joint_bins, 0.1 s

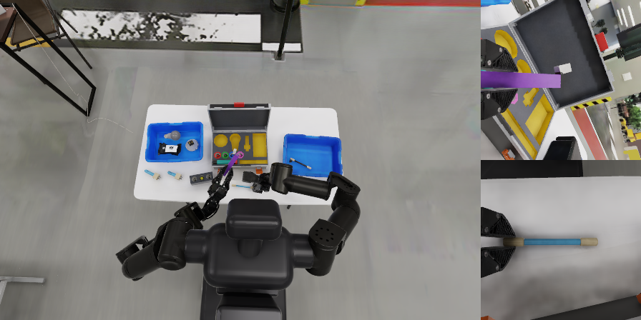R joints -54 -39 84 -118 -35 68 18, 304 -43 16, 2 28 -96, 100 -8 0, 11. L joints 23 47 -32 -135 7 17 27, 362 102 165, 91 -31 -26, -39 -86 -32, 21. Camera 26 19 1330, 31 2 -95, 5 -100 0

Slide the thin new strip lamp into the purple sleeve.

123 125 125 119 125 134 130 0 128 128 128 128 128 128 128 19
